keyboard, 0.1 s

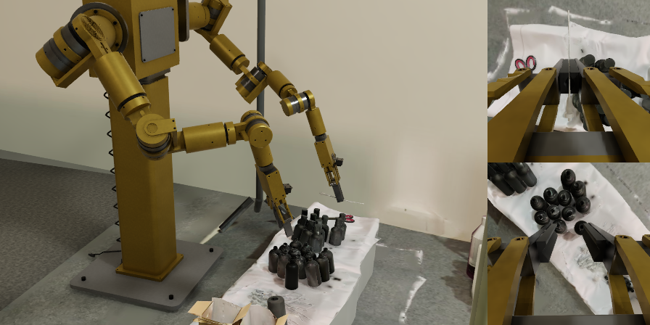R 124 769 1535, 27 94 21, 37 10 -93, 39. L 347 823 1890, 32 94 -13, -29 -4 -96, 1. Camera 966, 0 34 94, 100 0 0

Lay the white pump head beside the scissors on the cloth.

R> f8 s5 k2 q1 L> a9 f24 w7 k1 e1 l3 x1
